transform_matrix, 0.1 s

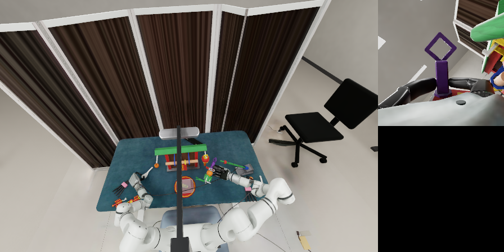R 392 -189 294, 28 74 61, 66 32 -68, 15, tips 3 106 104, -9 121 136, -14 82 80, -29 82 69, -48 84 66. L 484 385 52, 65 -45 -61, 61 79 6, 22, tips -5 98 109, 14 116 136, 14 82 76, 29 81 63, 47 85 58. Camera -106 -20 1255, 69 -2 -73, -7 -100 -4
right matrix: 0.695 0.664 0.276 0.392 -0.596 0.315 0.739 -0.189 0.403 -0.678 0.615 0.294; gripper: 0.015; thumb: 0.003 0.106 0.104; index: -0.009 0.121 0.136; middle: -0.014 0.082 0.080; ring: -0.029 0.082 0.069; little: -0.048 0.084 0.066
left matrix: -0.453 0.606 0.654 0.484 0.407 0.793 -0.453 0.385 -0.793 0.061 -0.606 0.052; gripper: 0.022; thumb: -0.005 0.098 0.109; index: 0.014 0.116 0.136; middle: 0.014 0.082 0.076; ring: 0.029 0.081 0.063; little: 0.047 0.085 0.058

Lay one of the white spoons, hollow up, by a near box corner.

right matrix: 0.676 0.678 0.290 0.396 -0.599 0.275 0.752 -0.201 0.430 -0.682 0.592 0.283; gripper: 0.000; index: -0.009 0.120 0.136
left matrix: -0.453 0.605 0.655 0.484 0.405 0.794 -0.453 0.385 -0.794 0.060 -0.605 0.052; gripper: 0.027
